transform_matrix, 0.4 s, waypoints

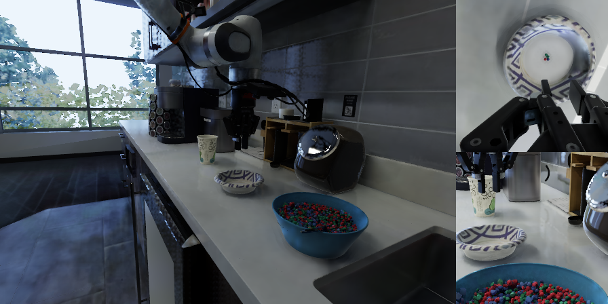R 636 -147 136, 0 1 -100, -95 31 0, 27. Camera -10 -441 275, 86 45 -22, 47 -88 3
matrix: -0.306 -0.952 0.002 0.636 -0.952 0.306 0.007 -0.147 -0.008 0.000 -1.000 0.136; gripper: 0.027

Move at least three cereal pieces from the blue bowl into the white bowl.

matrix: -0.308 -0.951 -0.001 0.633 -0.951 0.308 -0.003 -0.147 0.003 0.000 -1.000 0.139
